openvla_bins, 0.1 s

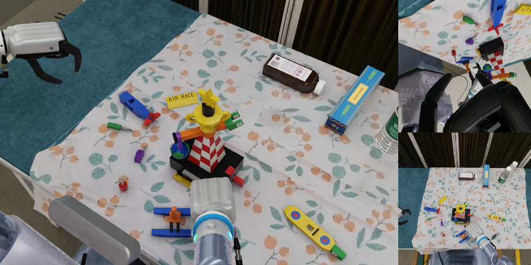R 1 172 827, -38 56 74, -6 -81 58, 76, tips -36 48 130, -36 139 138, -33 84 80, -50 84 71, -68 90 65. L -283 -124 886, 55 80 25, 81 -58 10, 34, tips 46 62 130, 50 118 136, 39 83 80, 54 84 68, 70 91 59. Camera 822, 0 -57 -82

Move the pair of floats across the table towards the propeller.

127 128 129 127 128 132 214 128 128 128 128 128 128 128 128 128 128 128 128 128 128 128 128 128 128 128 128 128 108 128 128 128 128 128 128 128 128 128 128 128 128 128 128 128
